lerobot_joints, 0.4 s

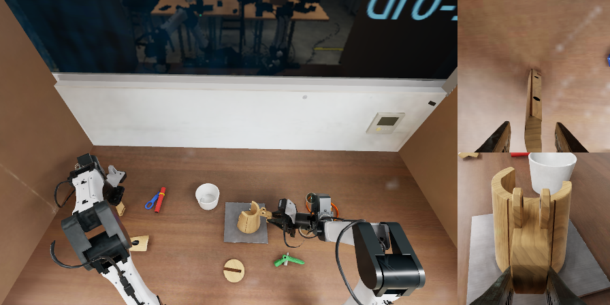R joints 2 105 41 14 -62 -47, 343 -83 89, 25 90 -36, 96 -27 0, 21. L joints 35 121 102 -57 2 40, 387 514 106, 21 9 -97, -8 -99 -11, 31. Camera -45 70 889, 66 1 -75, 3 -100 1
{"right_j1.pos": 2.4, "right_j2.pos": 104.8, "right_j3.pos": 40.9, "right_j4.pos": 13.8, "right_j5.pos": -62.3, "right_j6.pos": -47.2, "right_grip.pos": 22, "left_j1.pos": 35.0, "left_j2.pos": 121.2, "left_j3.pos": 101.9, "left_j4.pos": -57.0, "left_j5.pos": 1.9, "left_j6.pos": 39.9, "left_grip.pos": 33}

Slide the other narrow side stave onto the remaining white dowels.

{"right_j1.pos": 2.4, "right_j2.pos": 104.8, "right_j3.pos": 40.9, "right_j4.pos": 13.8, "right_j5.pos": -62.3, "right_j6.pos": -47.2, "right_grip.pos": 17, "left_j1.pos": 35.0, "left_j2.pos": 121.2, "left_j3.pos": 101.9, "left_j4.pos": -56.8, "left_j5.pos": 1.9, "left_j6.pos": 39.9, "left_grip.pos": 0}
